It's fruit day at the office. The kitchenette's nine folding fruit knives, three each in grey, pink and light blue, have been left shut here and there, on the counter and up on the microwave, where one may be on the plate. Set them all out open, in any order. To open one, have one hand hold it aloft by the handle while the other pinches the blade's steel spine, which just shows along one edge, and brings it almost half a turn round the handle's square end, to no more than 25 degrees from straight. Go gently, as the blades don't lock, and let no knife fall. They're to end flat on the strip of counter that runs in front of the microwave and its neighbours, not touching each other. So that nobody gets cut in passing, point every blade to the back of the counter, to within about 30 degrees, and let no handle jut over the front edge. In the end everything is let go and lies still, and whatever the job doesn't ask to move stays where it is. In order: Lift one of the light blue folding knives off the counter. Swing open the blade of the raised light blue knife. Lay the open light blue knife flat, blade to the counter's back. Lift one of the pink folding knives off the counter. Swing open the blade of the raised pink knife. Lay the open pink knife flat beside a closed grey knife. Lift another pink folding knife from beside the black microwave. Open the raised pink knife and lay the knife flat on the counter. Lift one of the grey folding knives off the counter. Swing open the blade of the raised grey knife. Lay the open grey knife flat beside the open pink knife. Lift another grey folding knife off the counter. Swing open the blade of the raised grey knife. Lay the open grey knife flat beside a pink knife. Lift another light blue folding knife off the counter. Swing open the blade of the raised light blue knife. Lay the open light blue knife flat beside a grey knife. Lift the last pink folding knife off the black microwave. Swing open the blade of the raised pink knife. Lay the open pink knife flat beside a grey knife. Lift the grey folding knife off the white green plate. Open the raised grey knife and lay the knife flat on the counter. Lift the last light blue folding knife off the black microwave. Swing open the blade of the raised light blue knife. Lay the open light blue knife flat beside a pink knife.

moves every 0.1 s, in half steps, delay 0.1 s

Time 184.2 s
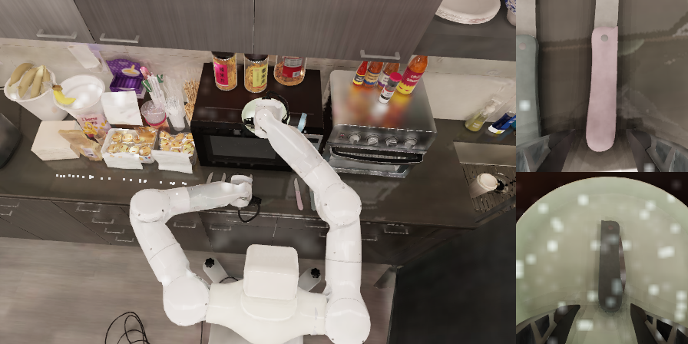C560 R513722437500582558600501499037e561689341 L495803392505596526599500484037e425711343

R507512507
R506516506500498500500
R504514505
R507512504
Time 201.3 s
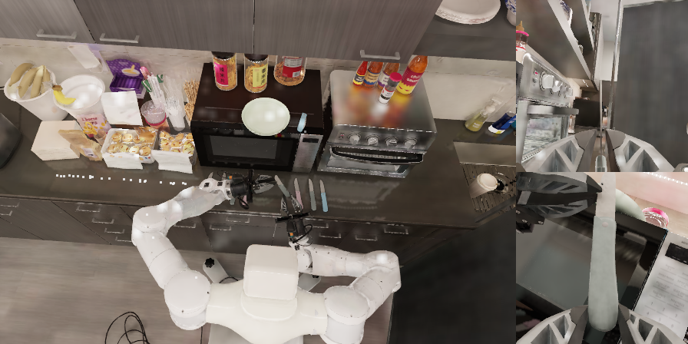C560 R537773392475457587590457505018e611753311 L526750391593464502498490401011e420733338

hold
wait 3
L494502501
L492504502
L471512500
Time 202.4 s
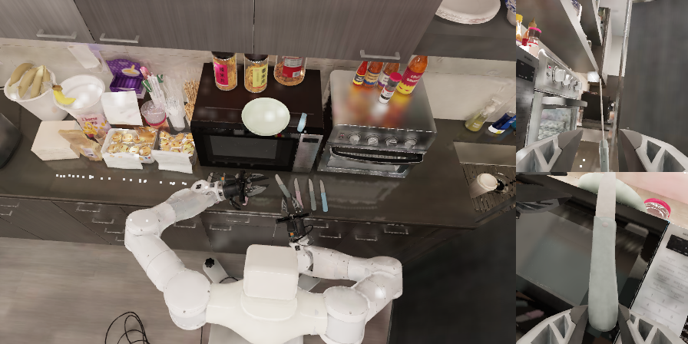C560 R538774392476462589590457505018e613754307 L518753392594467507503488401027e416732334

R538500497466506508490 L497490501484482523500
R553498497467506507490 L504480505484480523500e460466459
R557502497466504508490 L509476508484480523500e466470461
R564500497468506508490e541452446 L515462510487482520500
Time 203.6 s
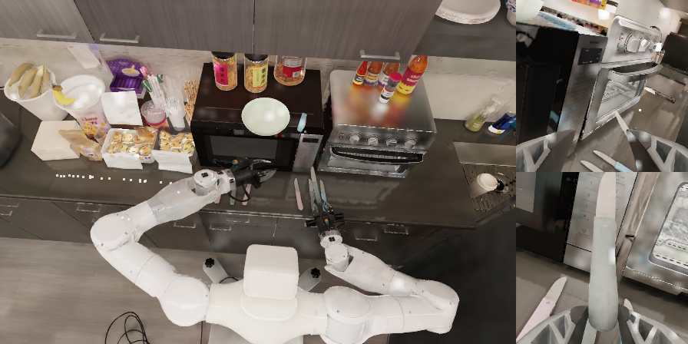C560 R572781389490525596596477516018e633727281 L523739403587520546550472418038e404712324

R552504498481504504490 L526468515490488515500
R563508499477504506490 L529466522488486518500
R554504502481504504490 L527464518493490514500e529482532
R557506502480506501490 L525470524492488516500e537480534
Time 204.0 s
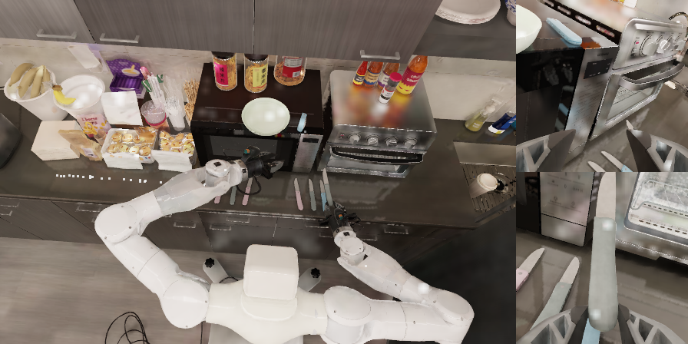C560 R584784388492541591597483517018e634720274 L529731407579533552561473425038e410705330

R559514498475504505490 L530468530488484518500
R554506502483504503490 L527466521494488513500
R553508504479506503490 L527470525492486516500
R557522497469506506490 L529470536487482523500
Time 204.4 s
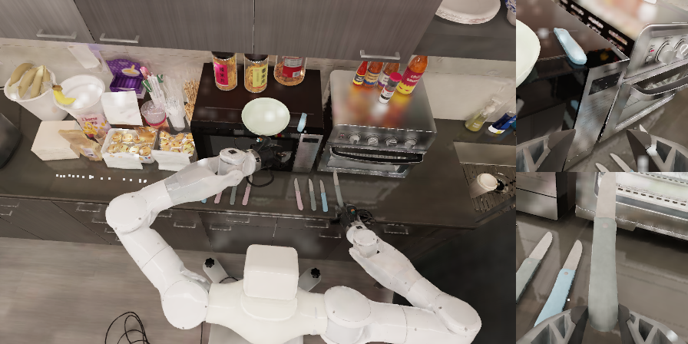C560 R595788387493556583598488516018e634716270 L533726412568546557571475434038e418699337

R542504506483504503490 L526468522494490513500
R534510503482506502490 L519478525491488513500
R534524499471506507490 L522480536486482522500
R533524505468506508490 L533470541489480524500
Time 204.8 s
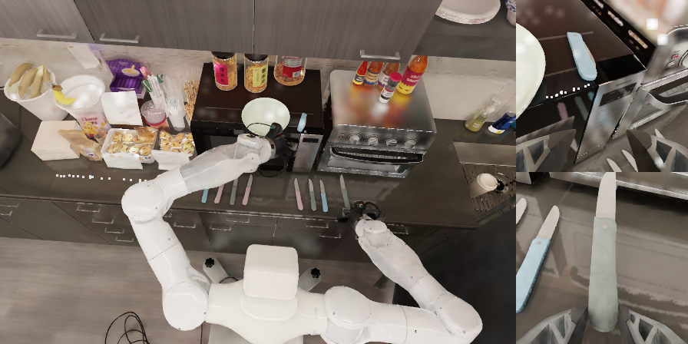C560 R604793386494571570599494514018e634716271 L538721418555559559581480444038e432691342

R522524507469506506490 L527480542487480523500
R506510509482504505490 L515490527491488513500
R504512508 L508494527494488513500
R501520506 L505502528491486518500
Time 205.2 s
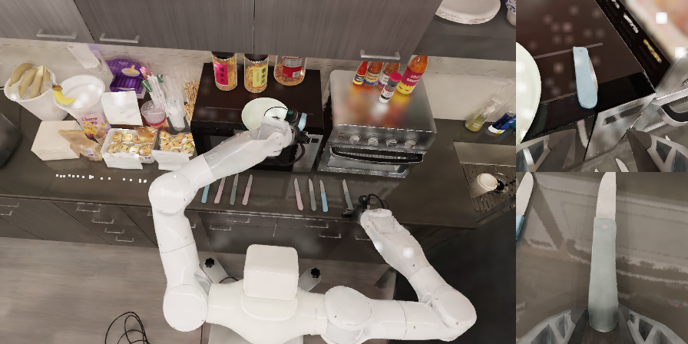C560 R608798386494582557599500511018e634719276 L543717424540571559589487455038e450683345

R497526501 L513500523492488516500e577500508
R496516499 L505498518496492507500e544506506
R497508501 L506504513495494504500
R497504501 L500506514494492508500
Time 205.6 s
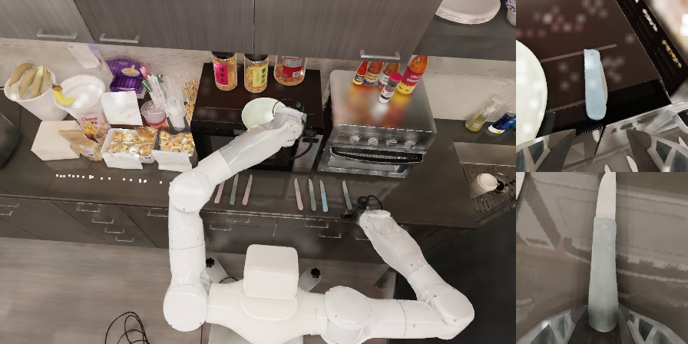C560 R608801387494582557599500510018e634720277 L544717428529577557592493462038e462683346

R496504499 L503508514496492509500
R496504499 L502506516496492509500
R497504501 L501508513494494508500
R497504501 L501508513494494508500e547520502
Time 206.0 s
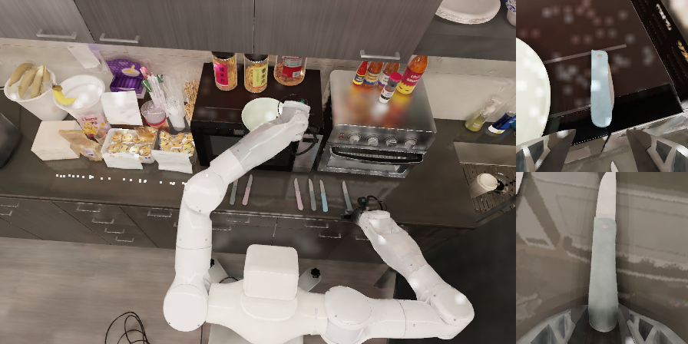C560 R608802386494582557599500510018e634720277 L545718431522580556594497467038e470683346

R497502501500500500520 L498504511497494505500e528518505
R496502502500500500520 L503502502
R494502501500498500515
R496502499
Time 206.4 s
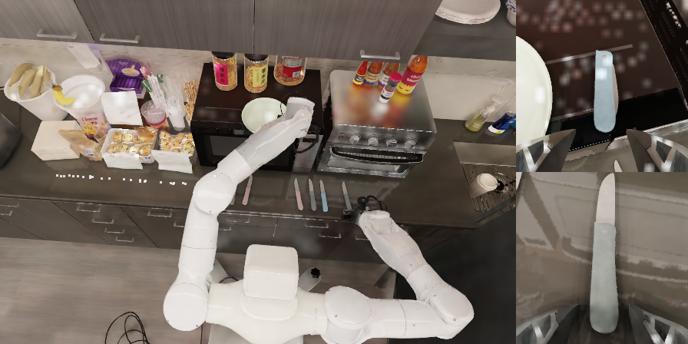C560 R608802387494582557599500510036e634720278 L545719432518582555595499470038e476685346

R497502498
hold
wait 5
L506514506
L508526513500498500500
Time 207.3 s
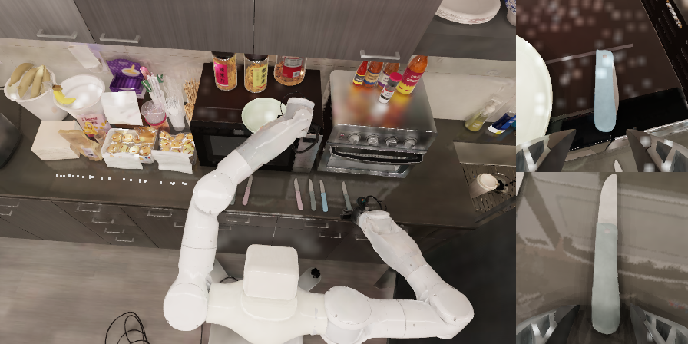C560 R608802387494582557599500511037e634720278 L545719432518582554595499470038e476685346

L510530514
L507522512502496501500
L504516508
L506514506
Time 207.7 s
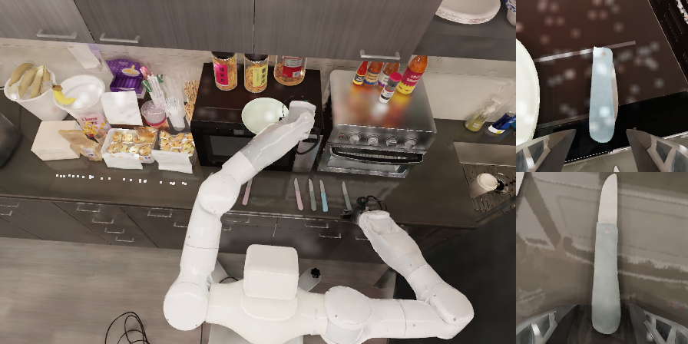C560 R608802387494582557599500511037e634720278 L547725435516582555596500472038e479688347

L501508506
L501508503
L499510502
L500516500
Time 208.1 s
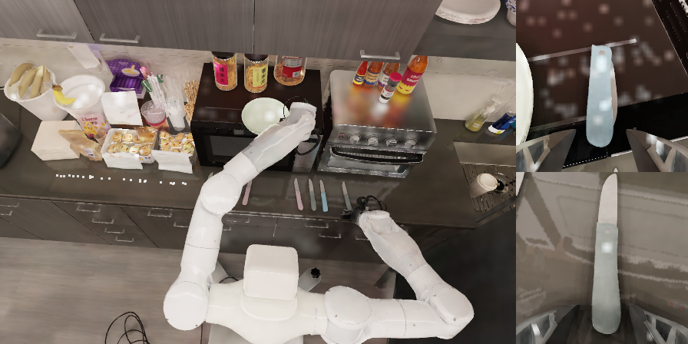C560 R608802387494582557599500511037e634720278 L547727436516582555596500472038e480689347

L499514502e494514508
L499508502e497512505
L498506499
L498506499
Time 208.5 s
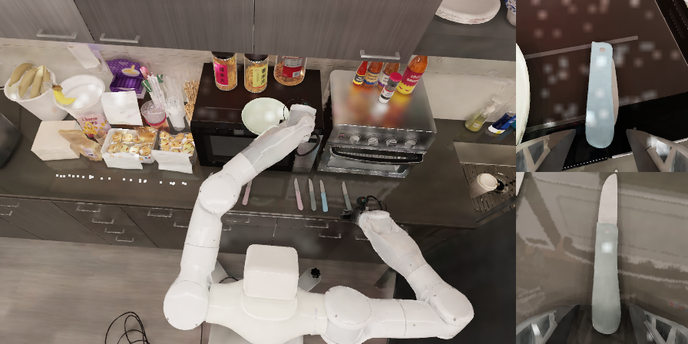C560 R608802387494582557599500511037e634720278 L547728436516581556596500472038e479691348

L498506499
L498506499
L500506500
L500506500
L498506499
L498506499
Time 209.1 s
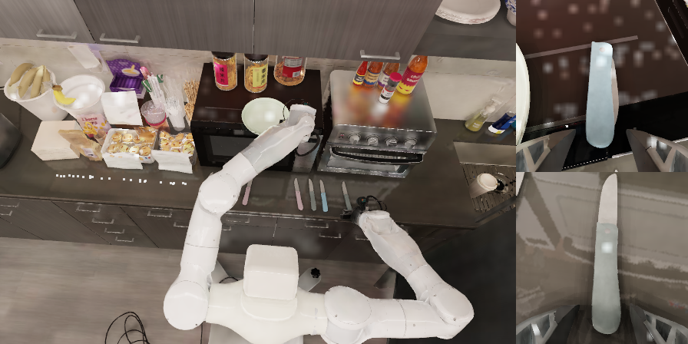C560 R608802387494582557599500511037e634720277 L547728436516581556596500472038e479691348

R498474499 L498506499498500499462
R498446499 L498506499498500499462
R499442509503486507500 L502506497497500501477
R493458510501472513500 L504506498497500501481
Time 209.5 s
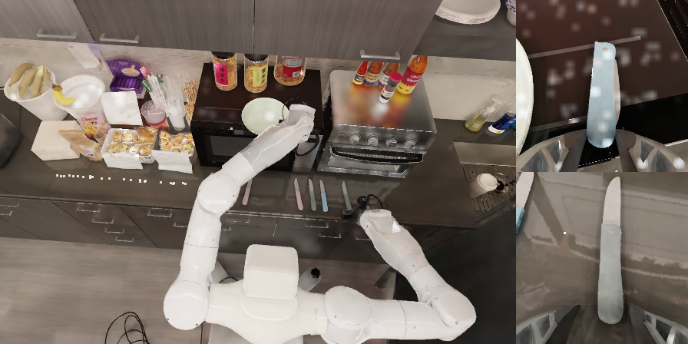C560 R607799385493583555599501511037e634719276 L547728436516581556596500473020e478691348

R494470508500470514500 L504506498499502502481
R485466512502470516500 L502506497500502500481
R474466514502472516482 L502476497
R466464515502472518482 L502446497
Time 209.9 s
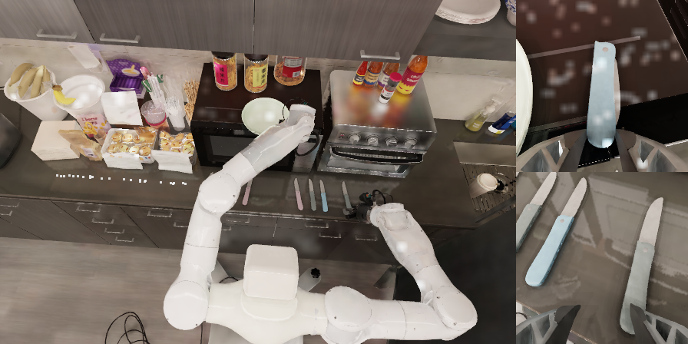C560 R602793385468581549592514537033e634719277 L547728436516582556596500473020e478690348

R479474513502484511490 L502454501
R476472515505486511500 L498472489515502496490
R452466514504476519500 L493476474529504493490
R440460518504474522500 L490486462533508493490
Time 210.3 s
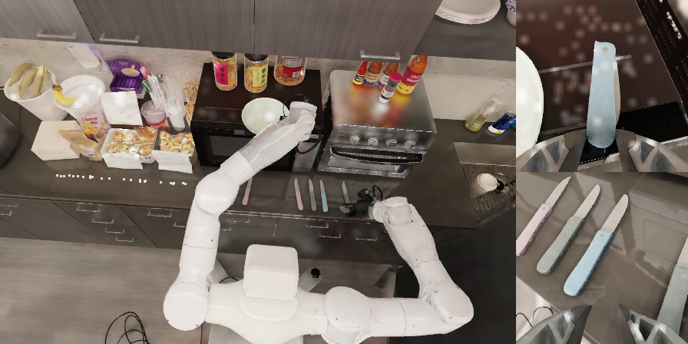C560 R594788385451577542582525551019e634720281 L547719435518577562596499473020e475688347

R442460519504478522500 L492506454532510495490
R463470516506486513500 L495512468518508498490
R464474514507488514500 L492522468518508498490e448526506
R445466514507486522500 L486526467526504493490e436536505
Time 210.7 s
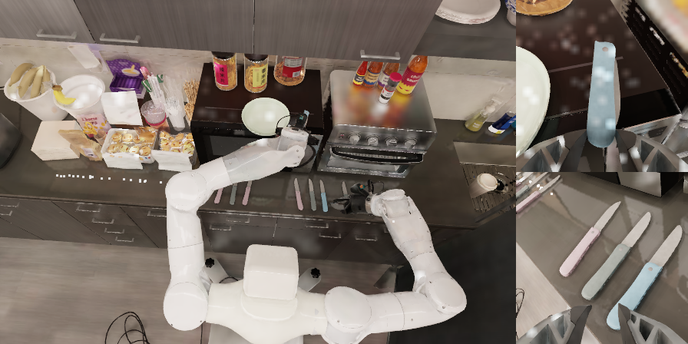C560 R583783387435568535570534563019e633722287 L545719428524562575595501468020e456688348

R452472511505488518500 L490528464519506496490
R453474509508490517500 L490532464519506496490
R443468510510490524500 L481542463525506495490
R452474507507490519500e493522514 L485544466518506498490
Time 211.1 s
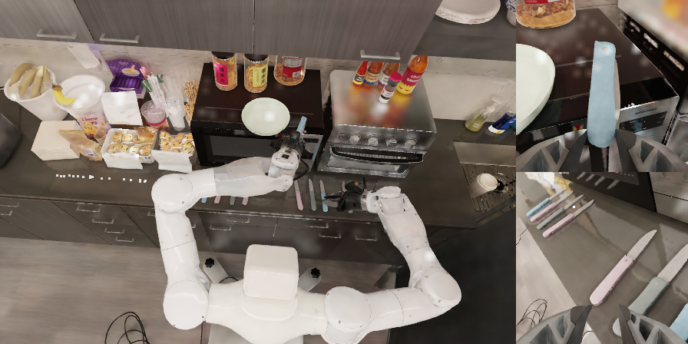C560 R572778388423556531558541570019e632725291 L542724422529546584594502466020e446694349

R457474507509492518500e493524510 L485542466518504498490
R447468508515494524500 L481548463525504495490
R455476503511494519500 L485552466518504498490e474542502
R459478504512496518500 L485550468516504498490e478544500
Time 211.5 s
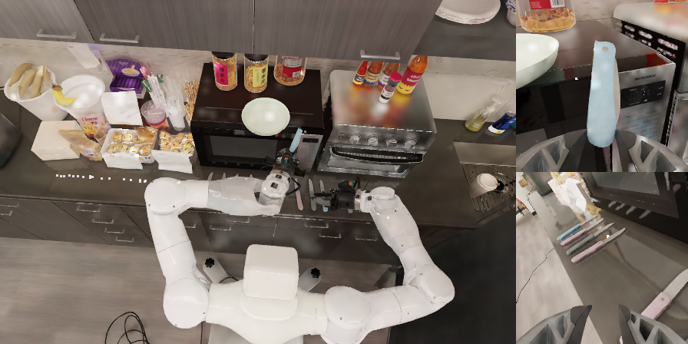C560 R561773388414541529547544577019e630729293 L539733415533531589593505464020e439700349

R455470506516498523500 L483550467522506496490
R460478502514498519500 L482554469518504498490
R466480501517500518500 L482554469517504497490
R466478504520502521500 L482554469523504494490
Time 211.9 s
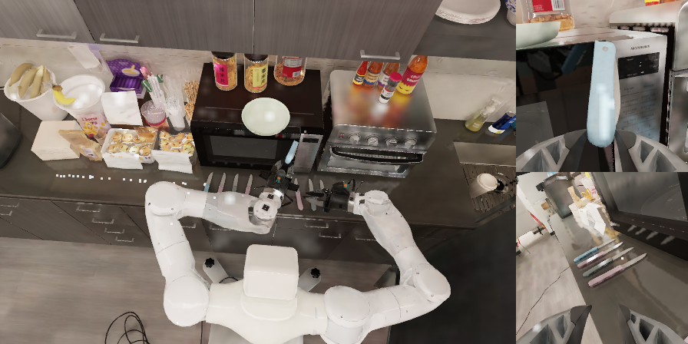C560 R553769388408526530539543582019e630731294 L536742409536516592592507462020e436709349

R470484502516502516500 L482556473518504498490
R473482504519504515500 L486556471518504498490
R472478505525504519500 L482556469525504495490e494574494
R477488502519504515500 L487554477517504499490e489570491
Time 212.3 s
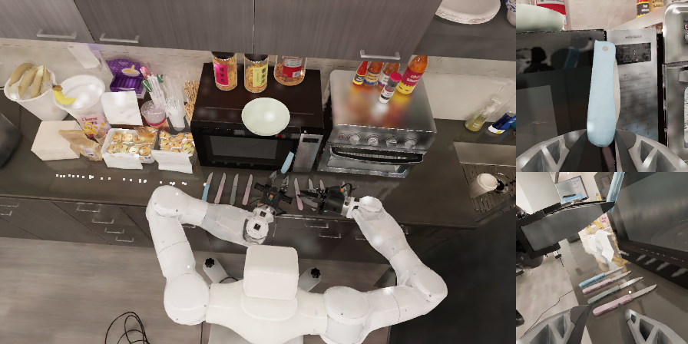C560 R547766388406511533535537586019e629734293 L533750403539501592592509461020e435716349

R479488505520506513500 L481550482519502496490
R477482509529508517500 L480550477532504492490
R484490506518504512500 L487548484517502499490e488570478
R487494508518506509500 L491534492518502498490e484572470
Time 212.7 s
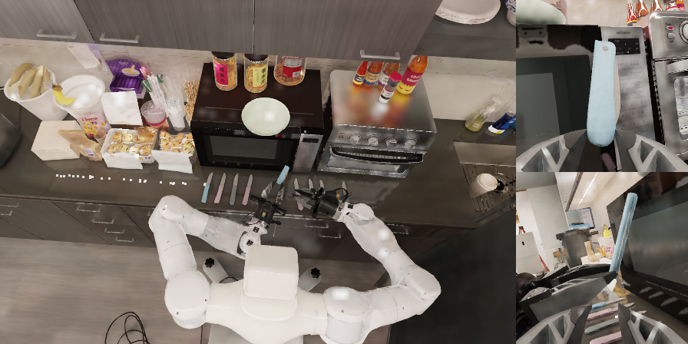C560 R542763388407493537534525591019e627739294 L530762397542482589591513460020e435733346

R484486513528510512500 L485524490530504491490
R486494507519506508500 L486532493518502498490
R487494513506504502500e489520505 L497516498516502498490e495544475
R482488519e490518508 L499506497519502496490e492552468
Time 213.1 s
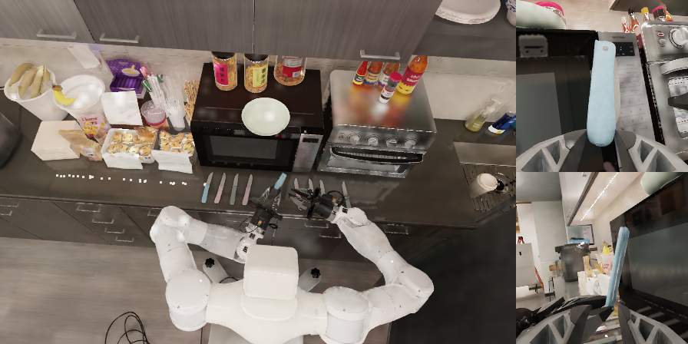C560 R538763389409483539536515592019e625744296 L528767394544467584590516459020e434744342

R477484516 L491512503516500498490
R481488514 L495506504514500497490
R488488511 L499504502510500499490e496532478
R491488511 Le486532471
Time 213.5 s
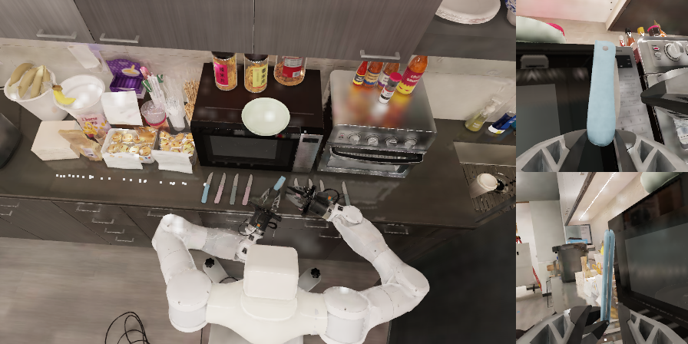C560 R534762391410483539537515592019e623746297 L528768394544457579590518460020e433751338

R491490511 L494500506
R488490511 L497498505
R488490511
R491490511 Le488520478
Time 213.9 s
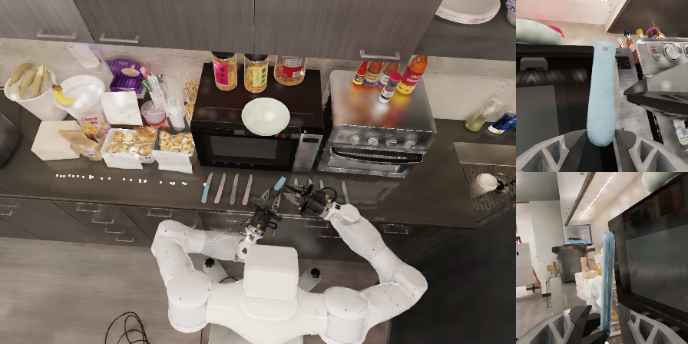C560 R532762392410483539537515592019e622747298 L527768394543456579590518460020e432755334

R496490509 Le488520478
R500492507 L495502504
R501492506
R503492507
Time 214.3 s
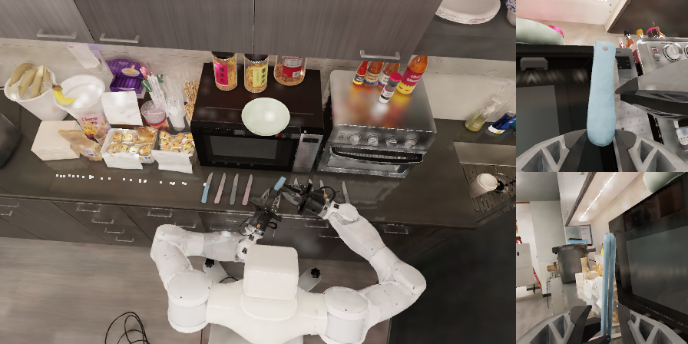C560 R531761392410482539537515592019e622747299 L527768394543456579590518460020e431757332

R501492506
R501494506
R503494507
R503492507
R501492506
R501492506
R501492506
R501492506
R501492506
R503492507
R502494504
R501496503
R501498503
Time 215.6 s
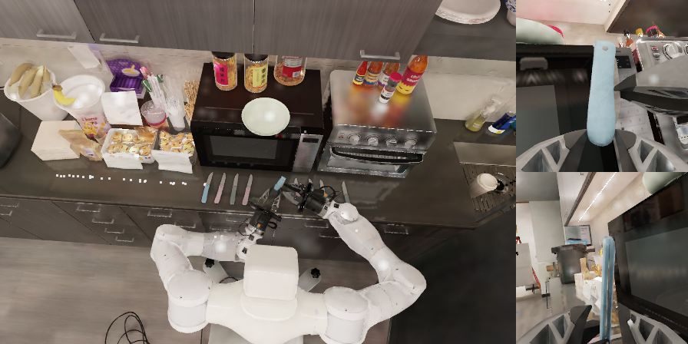C560 R531761393410482539537515592019e622747299 L527769394544456579590519461020e431757332

R501498503
R502496504
R503496502
R503496502
R503496502
R502496504
R502496504
R502498501
hold
R503498502
R504500505
R504500505
R502498504
R502496501502500501481
R502496501502500501481
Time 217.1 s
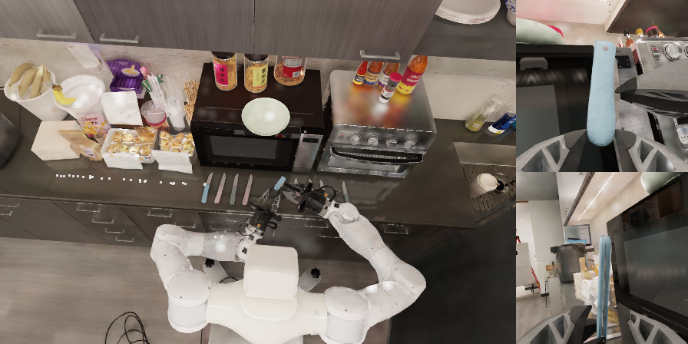C560 R531761393410483540537515592013e622747299 L527769394544456579590519461020e431757332

R502496501500500500494
R501498503
hold
hold
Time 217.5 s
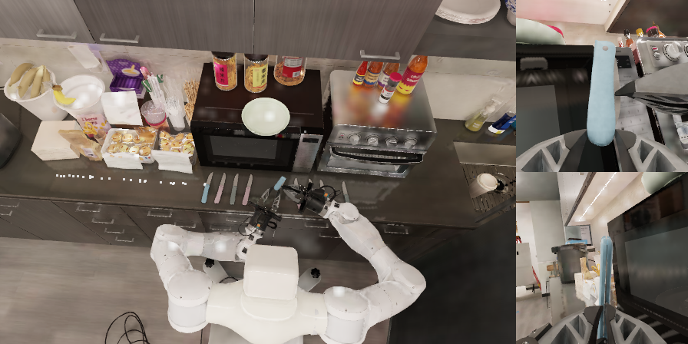C560 R531761393410483539537515592001e622747299 L527769394544456579590519461020e431757332

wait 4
L500500500498500499525
L500500500498500499525
L501500498500500500519
hold
hold
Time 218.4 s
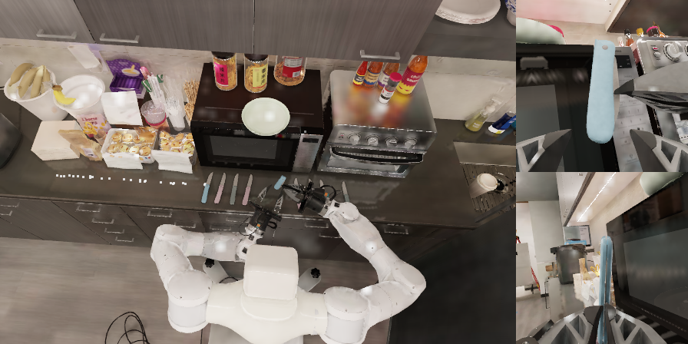C560 R531760394410482540537515592001e622747299 L527769394543456579590519461043e431757332

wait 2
R502500497499498494499 L502500501505502511500
R505500496495498489499 L502500504510504524500
R508498496491496477499 L501498506513504531500
R511498495488494468499 L502496504513504531500e472480495
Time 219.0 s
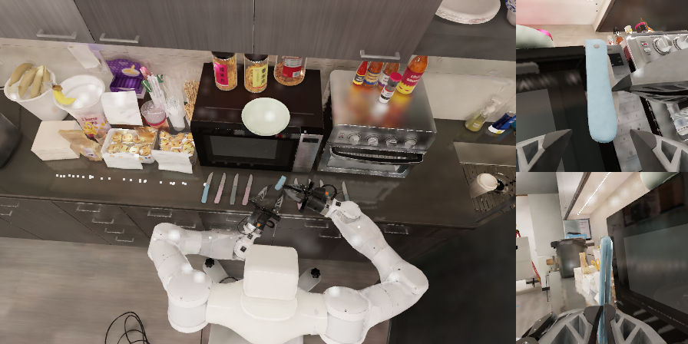C560 R532761393408489539537515592001e623744299 L528769395550458576586531460043e429755332

R512490496488494463499 L501498503506502516500e481492492
R511490495488494463499 L496496502
R509488497489494466499
R511490498489496466499
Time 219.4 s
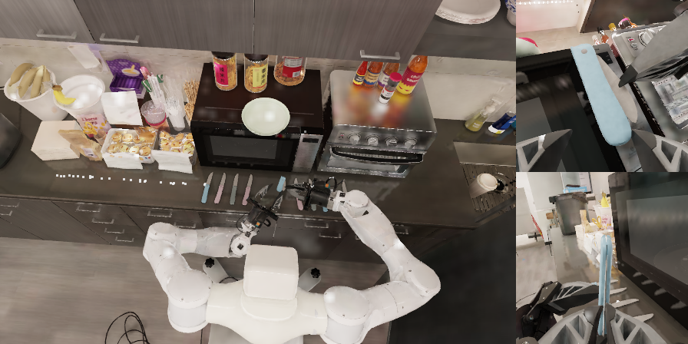C560 R534761392408517534537516592001e627736298 L528769395555460573582541461043e425753332

R509488497487494465499 L486494507500500500485
R508486496487494465499 L473490515500500500485
R507484497489494466499 L482488512501500498491
R507486497489492466499 L498490503
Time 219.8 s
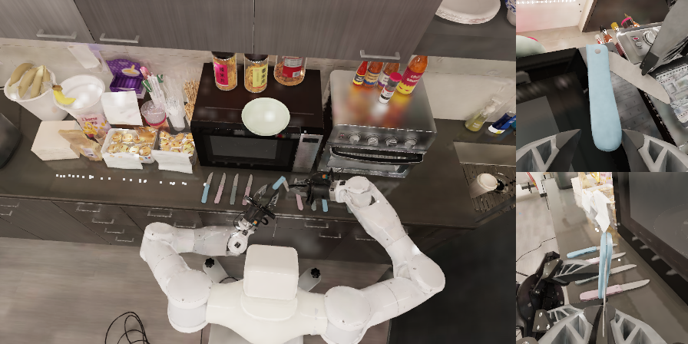C560 R537759391415544528538516591001e627730302 L525768396555460573582542461029e423751331

R504488501492494473499 L495488504506504513472
R503490502495498479499 L488486507512506529472
R506496499493498481499 L479486510514504533480
R506496499493496481499 L482484509515504532480
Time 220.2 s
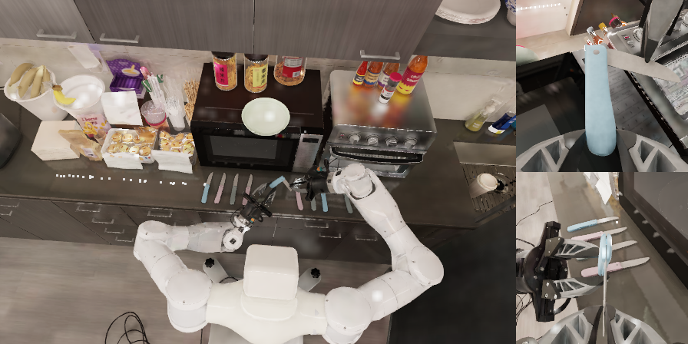C560 R538757391424561522538515591001e625725308 L524766397563465570574554461020e419746331

R504494501493496481499 L482482509515504532481
R503496499493498481499 L483480510514504533490
R503496499492498483499 L484478509514504533490
R503496499491496482499 L486476507515504532490e468468476
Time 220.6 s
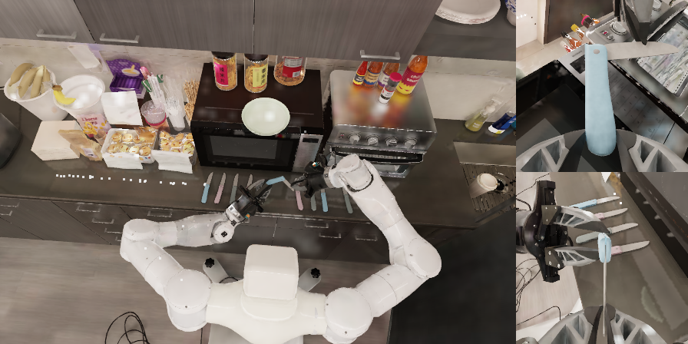C560 R539756391432572517538514592001e623721313 L520763399573475564556575465020e411737328

R503496499492496480499 L488476507515506532490e471472476
R503494499493498481499 L490472508515506532490
R503494499493498481499 L493470507515504532490
R503496499493496481499e480450523 L494472506515504532490
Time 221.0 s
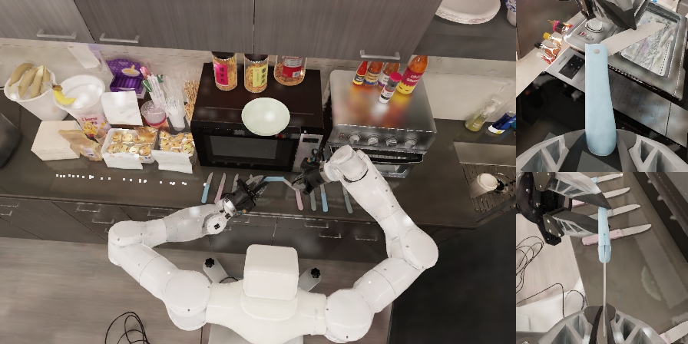C560 R539755391441580512538514592001e619717317 L518760400579487560537588471020e406731324

R503496499492496483499e478446522 L495472504515506532490
R503496499491498482499 L498470503515506532490
R503496499492498480499 L499470504515506532490
R502494501493496481499 L501468503515506532490
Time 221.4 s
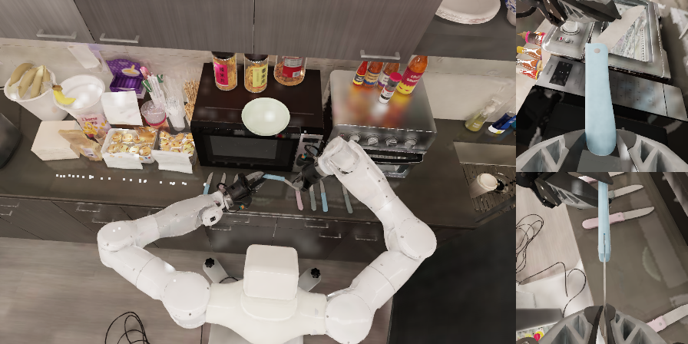C560 R540754391453588505538515591001e614706322 L517756402583503556509598480020e402723321

R500498500496498488499 L502476501509504516490
R500498500497500491499e481454504 L504478501508504513490
R504500498493498488499e475446505 L507480497508504520490
R504496501496498485499 L506474499511504519490
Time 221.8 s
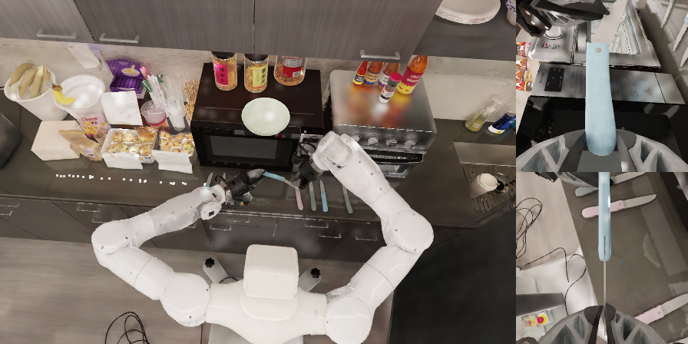C560 R540753391461592501538515591001e610699325 L516753403583514554492599486020e401719320

R502498501496498488499 L507476497509506518490
R502498501496498488499 L507478497509506518490
R502498501496498488499e469458506 L508476498511504519490e500496500
R502500501497500491499e474458499 L508480498508504513490e500500500
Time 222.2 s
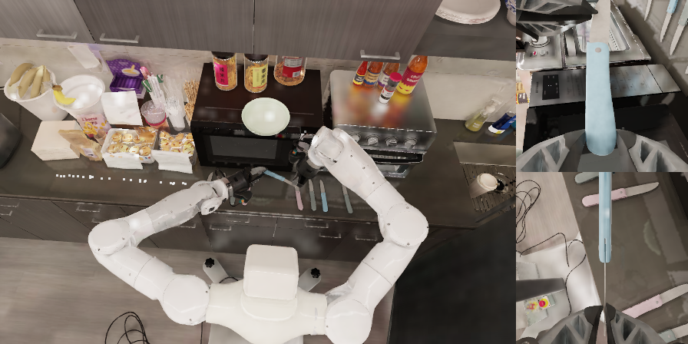C560 R540752391469595497537515592001e605692327 L516750403581523553477597493020e401717320

L508484496
R503502499 L506492494
L505492496
R502502501 L505492496
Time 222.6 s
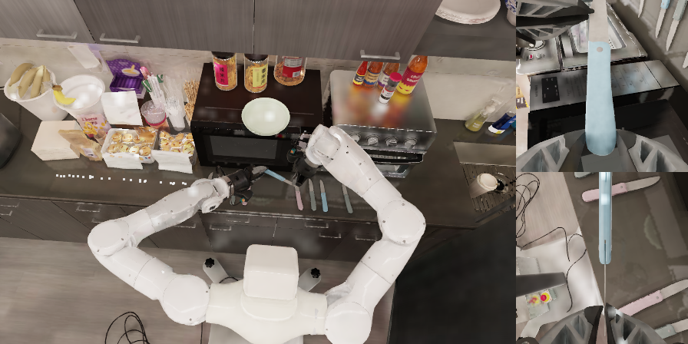C560 R540752391472596496538515591001e602688327 L517749403581525553473596495020e401717320

L505492496
L505492496
L505492496
R502504501 L505492496
L505494496
L504496498
L504496498
L504496498
R502502501500498500517 L504496498
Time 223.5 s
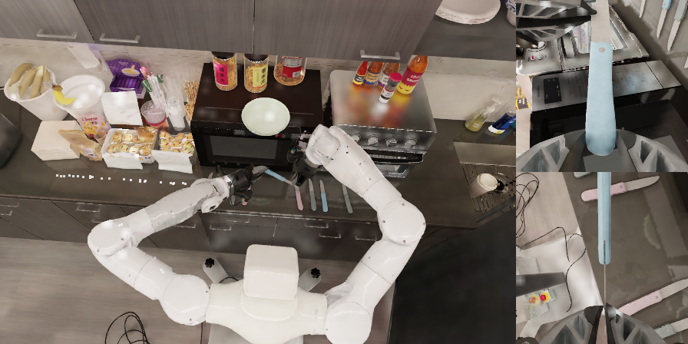C560 R540752391472596496538515591001e602688327 L517748403581525553473596496020e401717320

R502502501500498500517 L504498498
R502502501500500500511 L501504498
L496508502
L496508502
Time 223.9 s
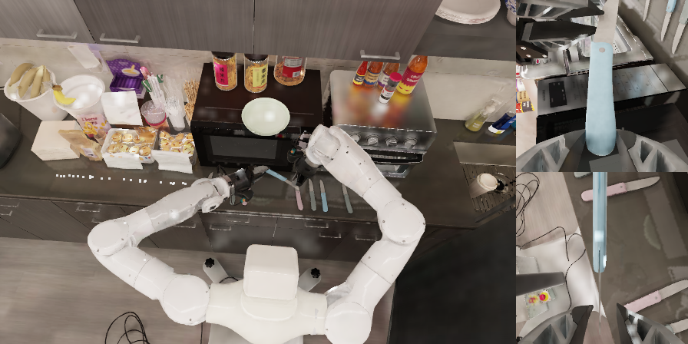C560 R540752391472596496537514592017e601688327 L518747402582524552474596497020e401716320

L495508504
R501498498 L495508504
R503496499 L495508504
R510472499 L495508504
R516448501e485452483 L495508504
R511454502508500503500e498454474 L495508504490486493490
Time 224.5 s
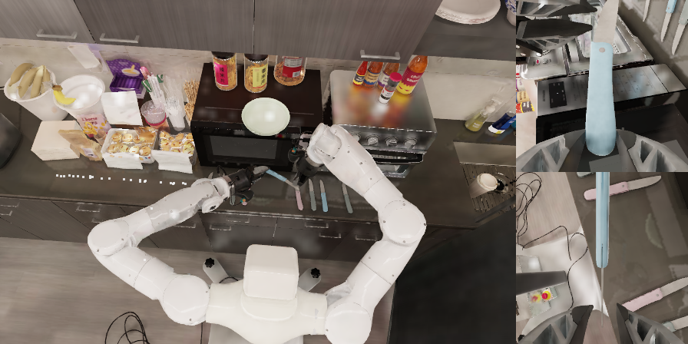C560 R541749390471596495537515592017e602686326 L518747402582524552474596497020e401717320

R508474498513502502500 L495508504480474487490
R504482486512500503500 L500508493477474484490
R497474479511498505500 L500508493478474483490
R496468478511500505500e520476463 L500512493478474483490
